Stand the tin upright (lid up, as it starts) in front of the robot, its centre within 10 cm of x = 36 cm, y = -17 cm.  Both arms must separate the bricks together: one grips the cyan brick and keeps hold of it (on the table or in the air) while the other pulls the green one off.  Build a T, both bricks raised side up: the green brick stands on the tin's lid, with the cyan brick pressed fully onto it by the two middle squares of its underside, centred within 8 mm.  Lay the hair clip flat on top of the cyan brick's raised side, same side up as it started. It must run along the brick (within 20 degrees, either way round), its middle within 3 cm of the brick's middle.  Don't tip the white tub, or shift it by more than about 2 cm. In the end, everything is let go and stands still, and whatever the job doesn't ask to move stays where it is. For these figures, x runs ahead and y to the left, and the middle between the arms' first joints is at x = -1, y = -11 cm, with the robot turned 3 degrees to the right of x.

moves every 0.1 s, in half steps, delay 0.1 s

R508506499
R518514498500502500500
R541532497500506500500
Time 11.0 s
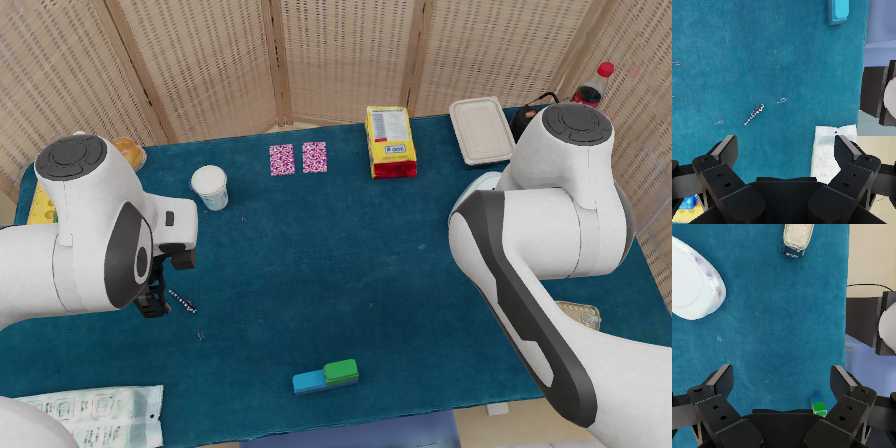C562 R564692336500600499507499400085e573607219 L436693325499600499512499401085e449607208

R563550494500508500500
R561552494
R568558491500506500500
R570562491500506498500
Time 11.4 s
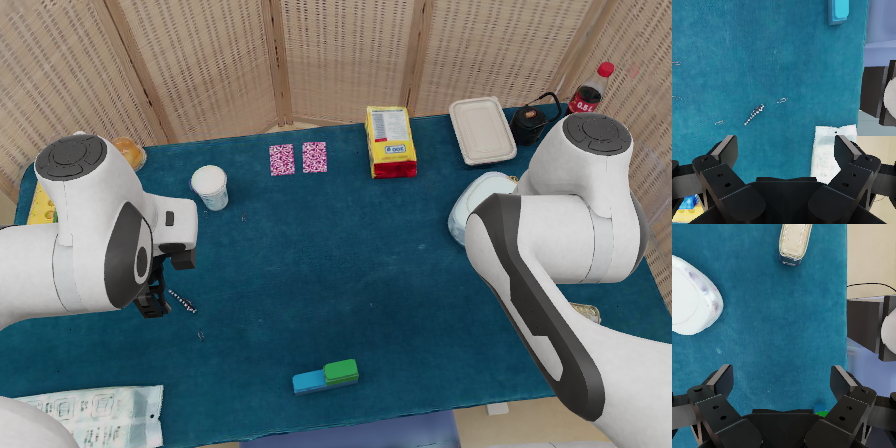C562 R571698336499600499503499400085e573607220 L436693325499600499512499401085e449607208

R574564491500506498500
R578568490500506498500
R578570490500506498500
R578568490500506498500
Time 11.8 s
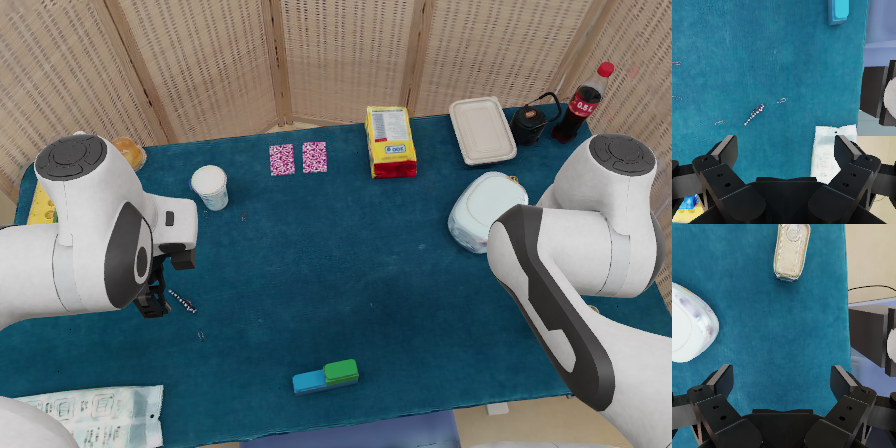C562 R582706335499600500498500400085e572606222 L436693325499600499512499401085e449607208

R578568490500506500500
R578570490498506500500
R576568490498506500500
R578570490498506498500
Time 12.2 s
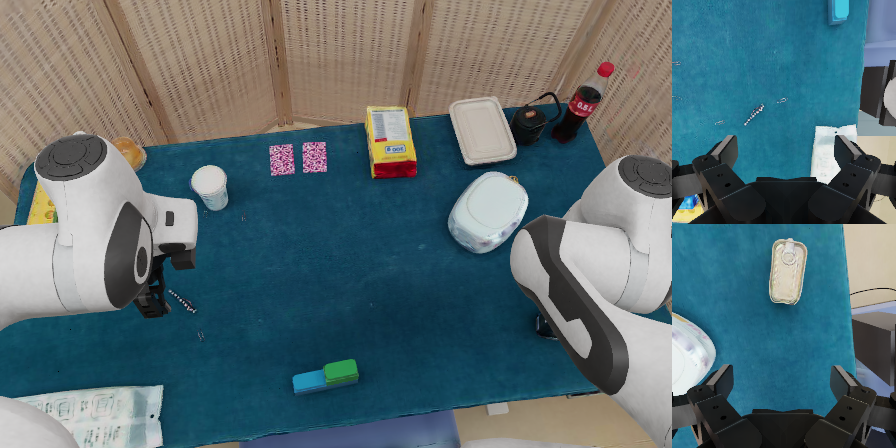C562 R594715334499600500493500400085e572604227 L436693325499600499512499401085e449607208

R578570490498508498500
R576570490498508498500
R574568489498506500500
R568562491498504500500
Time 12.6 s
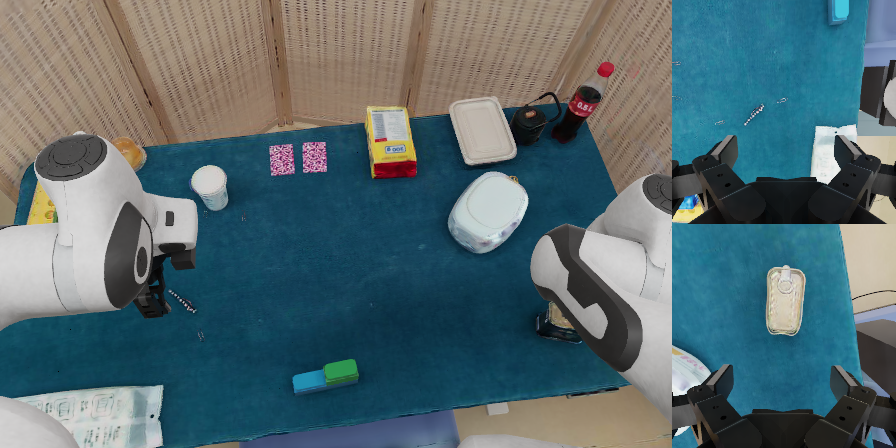C562 R605723334499600501487500401085e573602235 L436693325499600499512499401085e449607208

R562556492498504498500
R549544494
R541536495
R535530496498500498500
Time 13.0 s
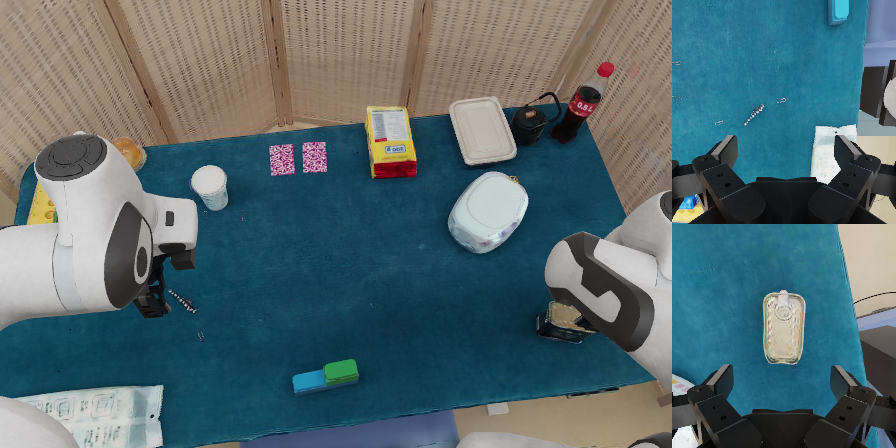C562 R612730333499600501484500401085e575600242 L436693325499600499512499401085e449607208

R533524498
R531522498498500500500
R529520498
R525518497
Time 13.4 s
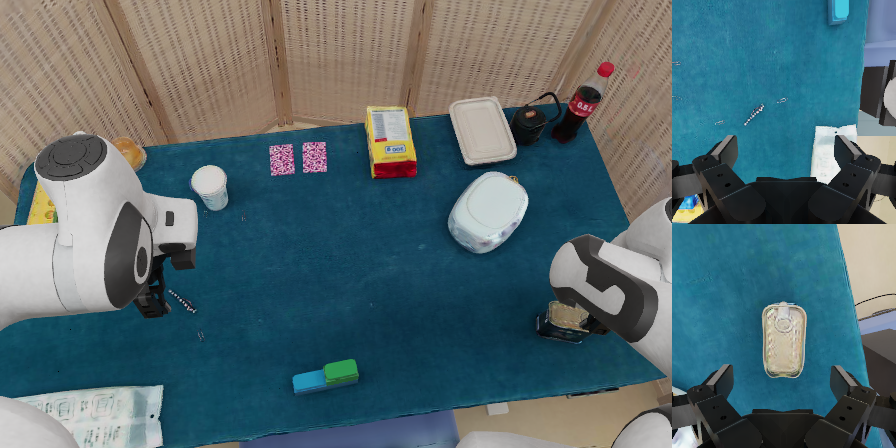C562 R615733332499600500483500401085e576600246 L436693325499600499512499401085e449607208

R524516499498500500500
R522516499
R520516499
R516514498
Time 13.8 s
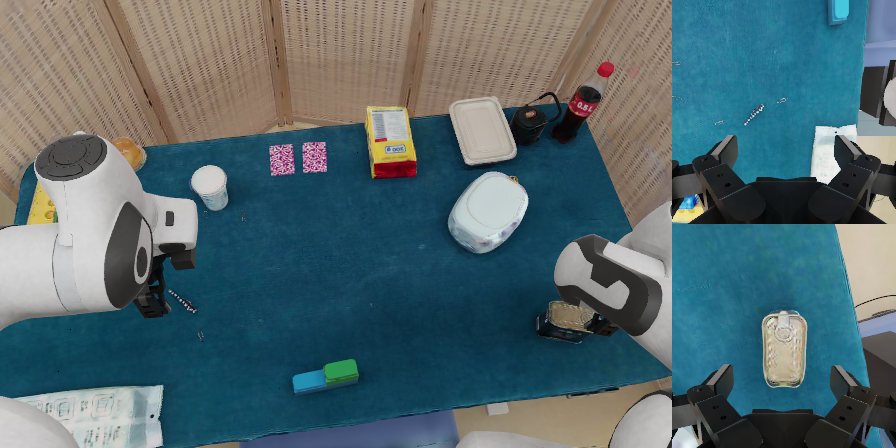C562 R617734332500600500483500402085e577600248 L436693325499600499512499401085e449607208

R512510500
R508508499
R506506499
R506506499
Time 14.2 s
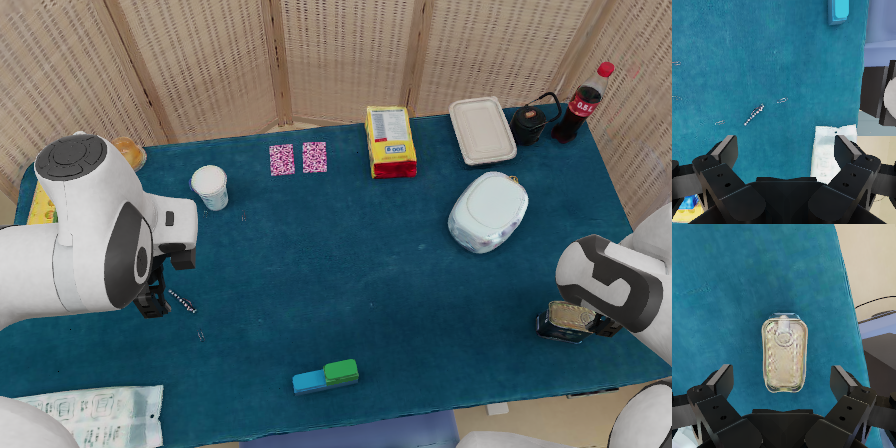C562 R618735332500600500483500401085e577600250 L436693325499600499512499401085e449607208

R506506499
R506504499
R504504501
hold
hold
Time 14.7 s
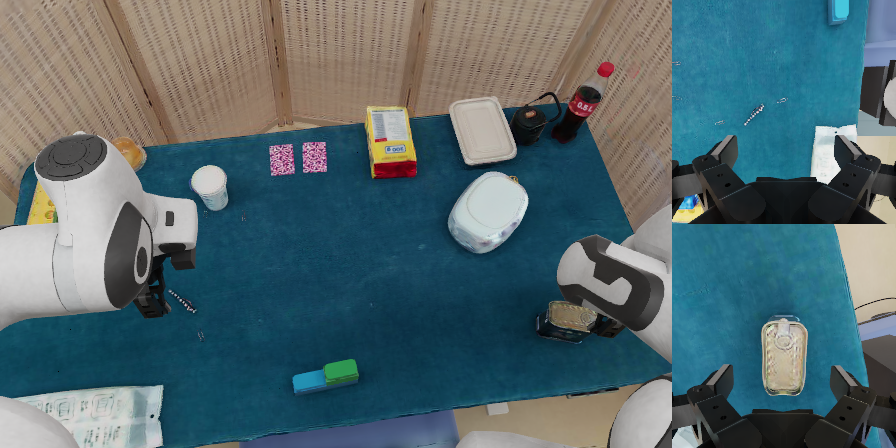C562 R619735332500600499484499401085e577600250 L436693325499600499512499401085e449607208

hold
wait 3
R494510499
R492522499
R488552496
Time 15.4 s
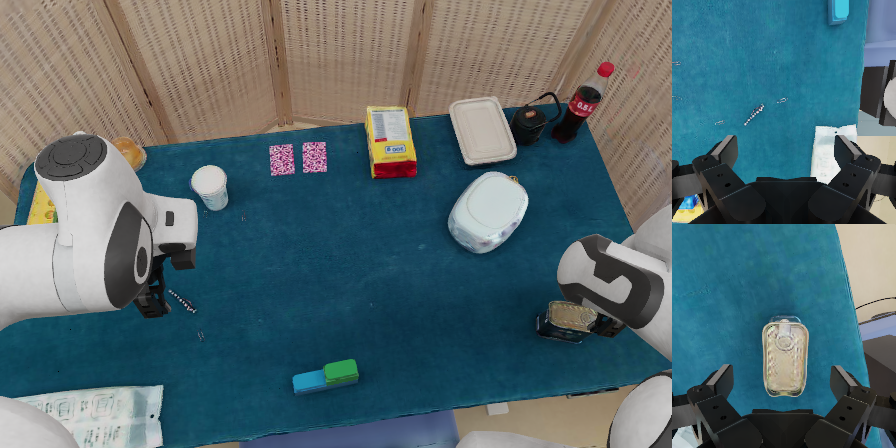C562 R619736332500600500483500401085e578600253 L436693325499600499512499401085e449607208

R483578494
R481570492
R485570492
R488564496
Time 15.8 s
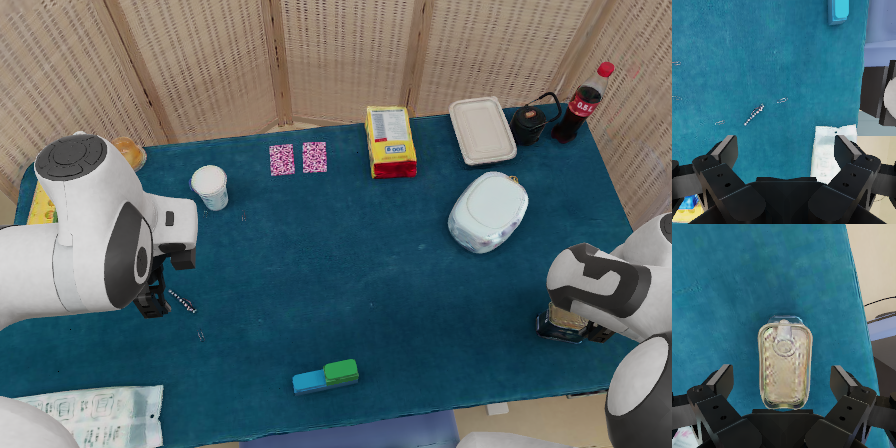C562 R618745332500600500483500401085e579600260 L436693325499600499512499401085e449607208

R492558499
R492552497
R492544497
R494536497
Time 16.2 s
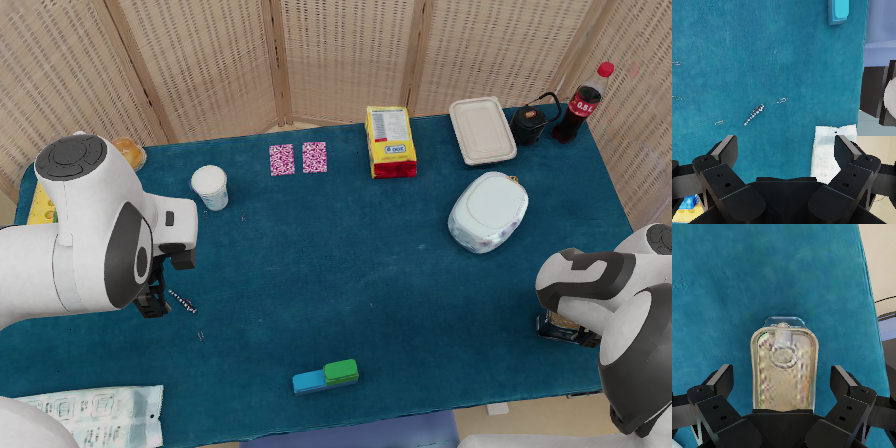C562 R618753332499600500483500401085e581602269 L436693325499600499512499401085e449607208

R494522499
R494512501
R494504503500500498460
R493502505500500498460
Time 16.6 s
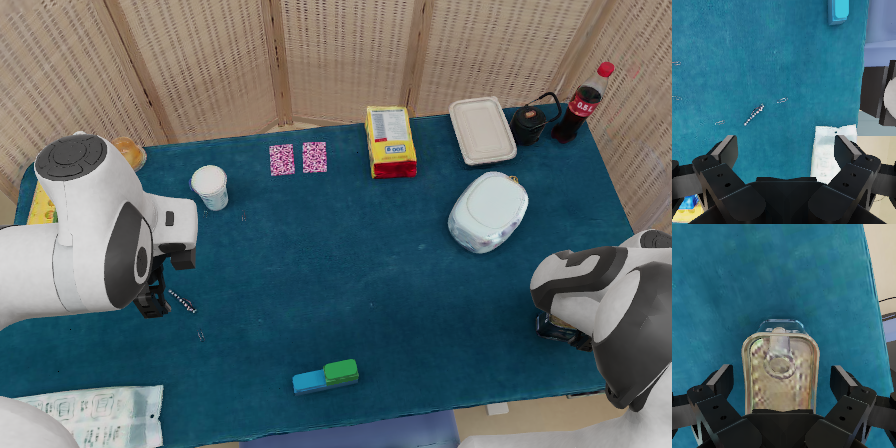C562 R618755331500600500483499401081e581602273 L436693325499600499512499401085e449607208

R492500503500500500460
R494502501500500500460
R496502499500502500460
R496502499500502500460
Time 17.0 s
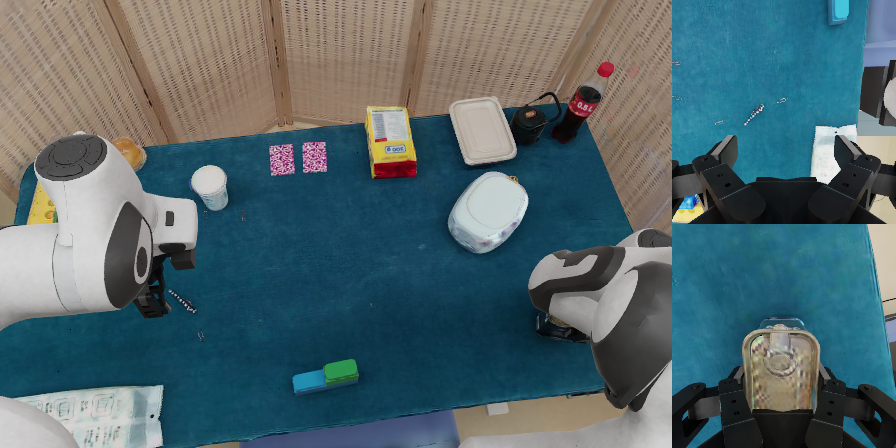C562 R617755332500600500484500401052e581602274 L436693325499600499512499401085e449607208

R496502498500502500460
R496502498500502500460
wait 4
R496488498
R496476498
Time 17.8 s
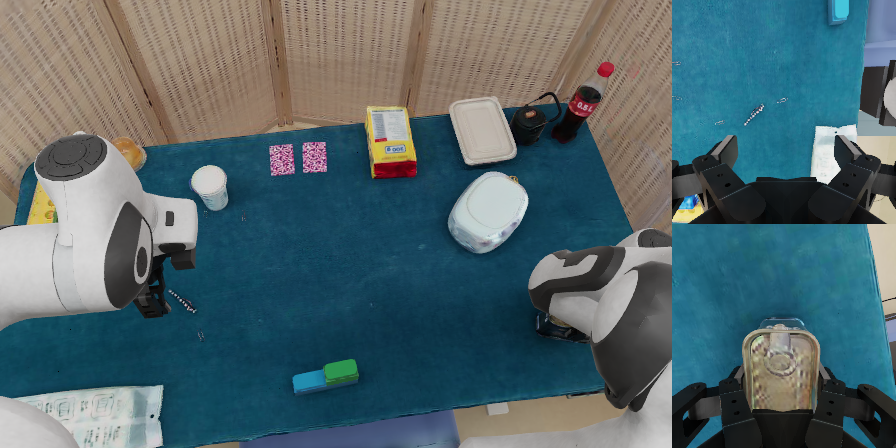C562 R617755332500600500483500401052e581602273 L436693325499600499512499401085e449607208

R496452498
R496428499
R498422500
R502422500
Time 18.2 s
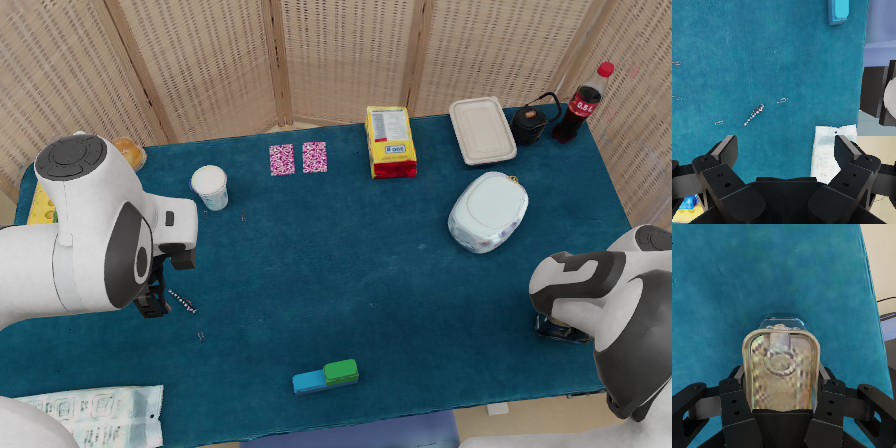C562 R616752332500600498483498402052e580602269 L436693325499600499512499401085e449607208

R506440497
R509456493
R509470491
R507476489
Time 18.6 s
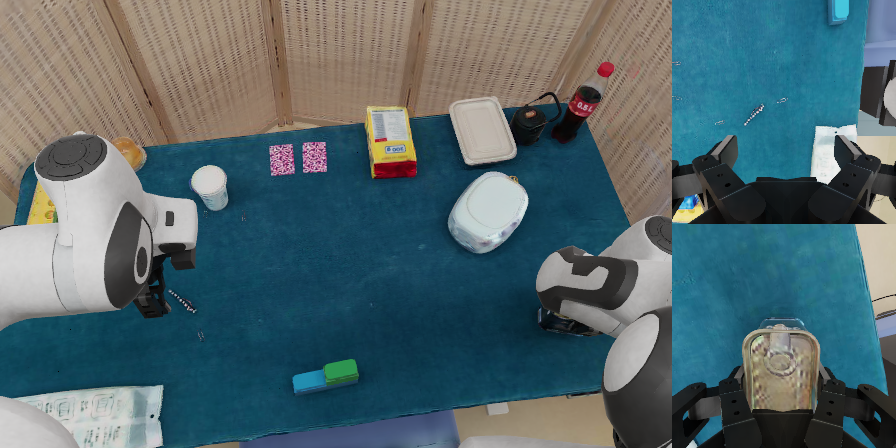C562 R616747333500600500482500402052e580600263 L436693325499600499512499401085e449607208

R507478489
R507478491
R507478493
R504482497
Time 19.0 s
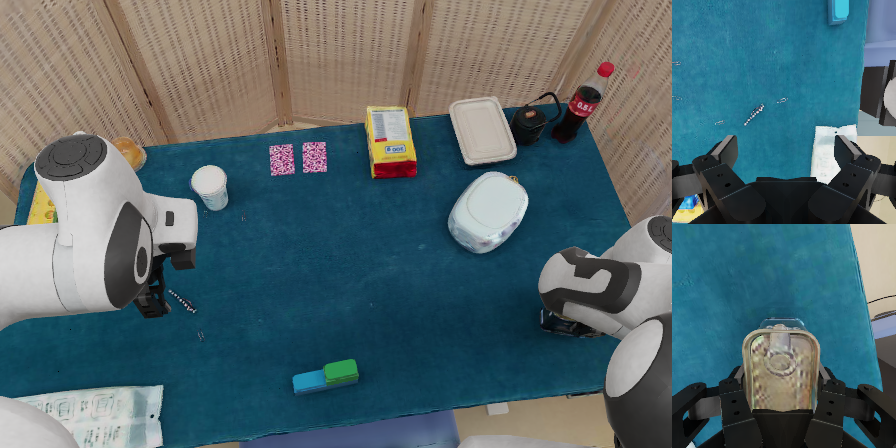C562 R617746332500600499483499402052e580600261 L436693325499600499512499401085e449607208

R500490498
R498496500
R496502501
R498504502
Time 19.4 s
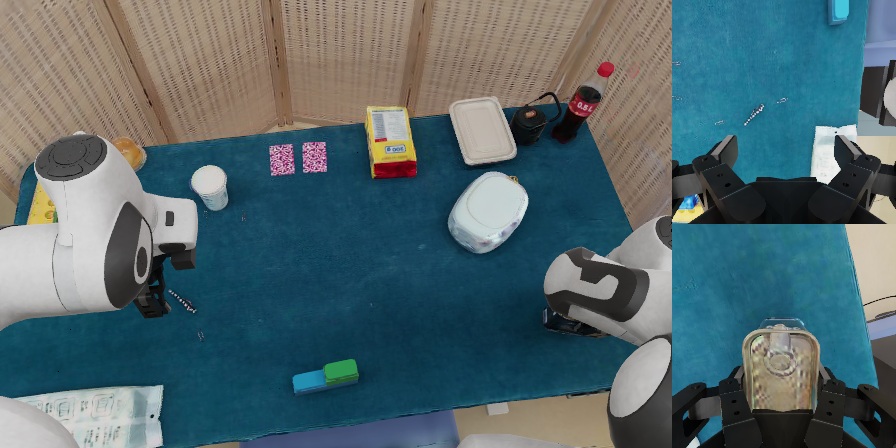C562 R617744331500600500483500402052e579600258 L436693325499600499512499401085e449607208

R500504502
R500504502
R502504502
R502504502
R502504502
R504504502
R504504502
R504502502
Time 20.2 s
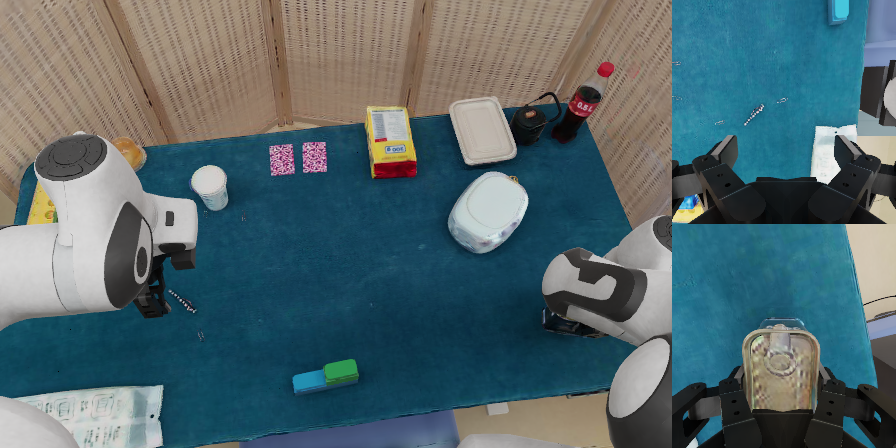C562 R616744331500600500483500401052e579600258 L436693325499600499512499401085e449607208

R503502504
R503500504
R503498506
R503498504
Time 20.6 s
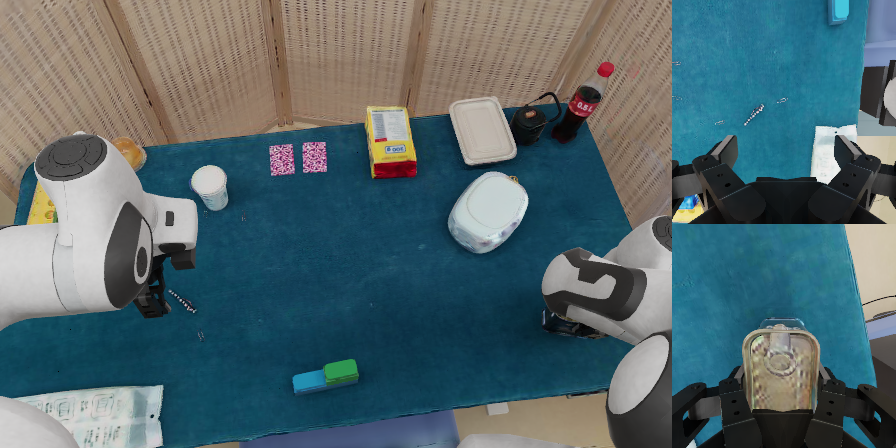C562 R617744331500600499483499401052e579600258 L436693325499600499512499401085e449607208

R501500504
hold
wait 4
R488494502500502500490
R477488503500506500490
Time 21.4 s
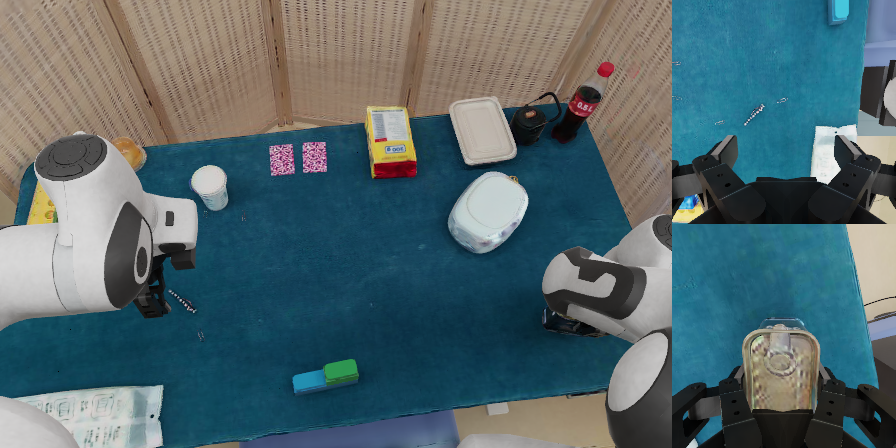C562 R617744332500600500483500401052e579600259 L436693325499600499512499401085e449607208

R449482508500512500490
R426476509500516500490
R423474504500514502490
R411476501500516502490
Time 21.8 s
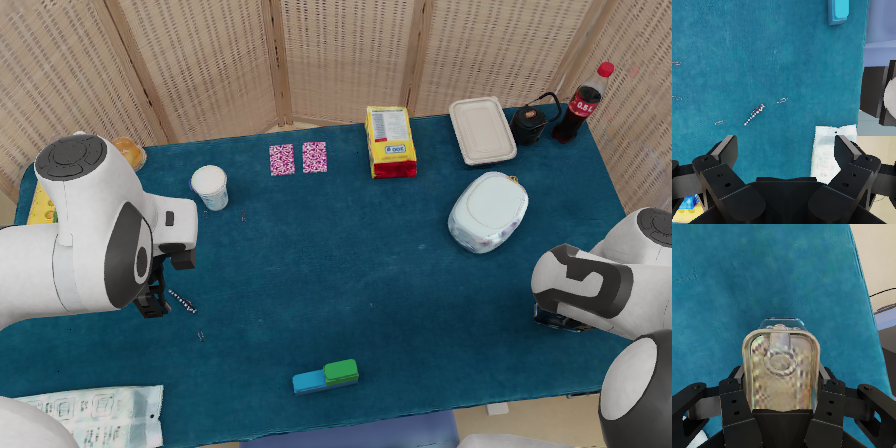C562 R610743335501600500476500403052e577600258 L436693325499600499512499401085e449607208

R404480498500518502490
R395484499500522502490
R418488494499516504490
R418490494499516504490
